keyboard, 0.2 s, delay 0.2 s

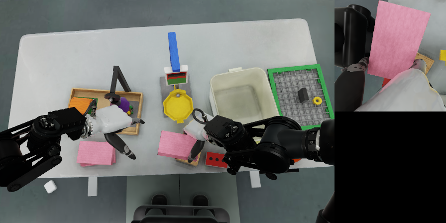R 44 801 129, -16 93 -34, -12 33 94, 76, tips 50 75 228, 58 172 219, 11 109 168, -6 123 161, -22 138 155. L -148 743 140, 35 87 -35, 18 30 94, 90, tips -65 62 229, -74 177 215, -16 105 170, 1 120 164, 17 134 159. Camera 869, -5 96 29, 100 5 0

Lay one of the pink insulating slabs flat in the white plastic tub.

R> x18 L> a14 r2 s1 z3
